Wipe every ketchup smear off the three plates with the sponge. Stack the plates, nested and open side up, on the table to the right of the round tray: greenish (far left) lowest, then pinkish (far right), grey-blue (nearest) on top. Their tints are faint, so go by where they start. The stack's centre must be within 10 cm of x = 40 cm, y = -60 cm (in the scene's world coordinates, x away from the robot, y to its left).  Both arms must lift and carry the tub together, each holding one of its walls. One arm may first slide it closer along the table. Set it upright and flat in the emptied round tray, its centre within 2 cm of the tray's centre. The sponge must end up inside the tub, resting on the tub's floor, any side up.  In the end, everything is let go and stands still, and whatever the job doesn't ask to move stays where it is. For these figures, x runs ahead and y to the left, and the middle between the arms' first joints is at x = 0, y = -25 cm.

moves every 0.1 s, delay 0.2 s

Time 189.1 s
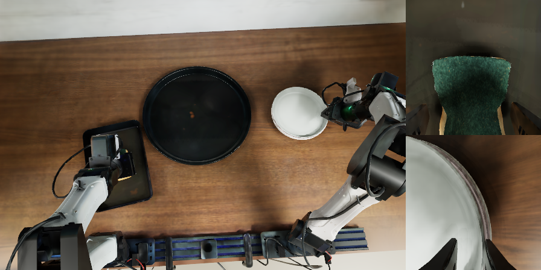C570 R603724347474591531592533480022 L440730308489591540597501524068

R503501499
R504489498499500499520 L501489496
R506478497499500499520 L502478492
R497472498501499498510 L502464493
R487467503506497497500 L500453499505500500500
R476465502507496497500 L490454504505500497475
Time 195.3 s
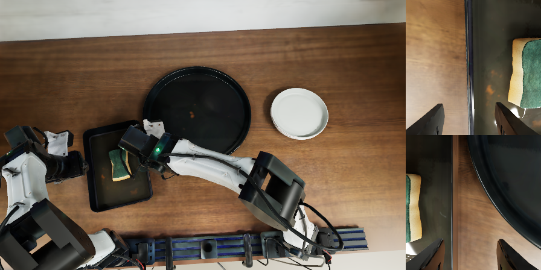C570 R468717310478593530596515524042 L417715300513597521595482524043

R483494499502500504500
R485492498502500505500
R486489498502500505500
R487489497502500505500
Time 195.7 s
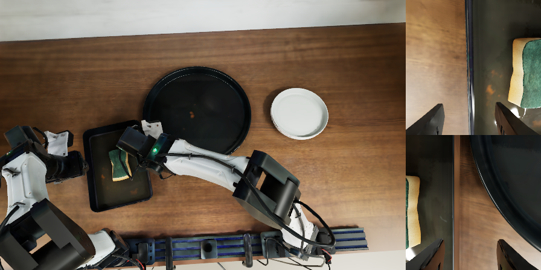C570 R466719311478593530596515524042 L417715300513597521595482524043

R488489497501500504500
R488489497501500504500
R490490498501500504500
R495494498
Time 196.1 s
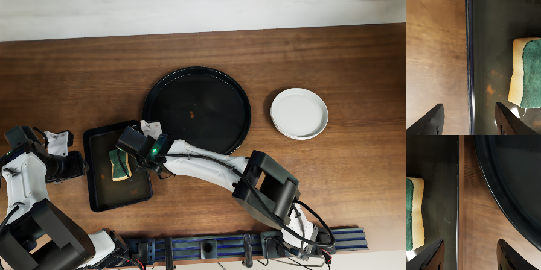C570 R464717311476592531596517524042 L417715300513597521595482524043

R497496499
R498496499
R499497500
R499497500
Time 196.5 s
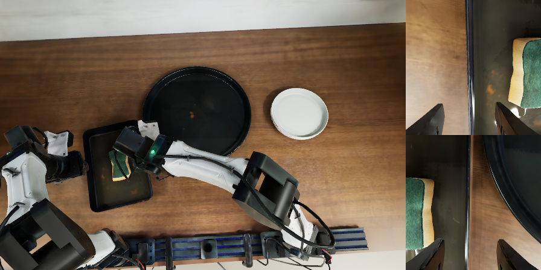C570 R463717310475592531595518524042 L417715300513597521595482524043

R499497500
R500497500
R500497500
R500497500
R500497500
R500497500
R500497500
R500497500
R500497500
R500498500
R500498500
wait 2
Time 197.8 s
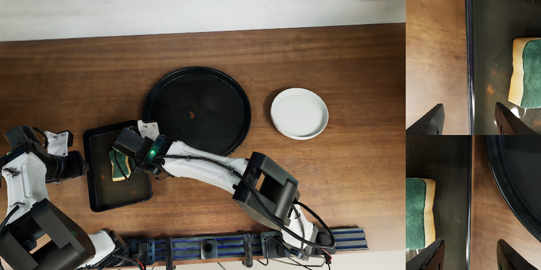C570 R463716310474591532595518524042 L417715300513597521595482524043

hold
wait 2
R498507502
R496514505
R496519506 L501507502
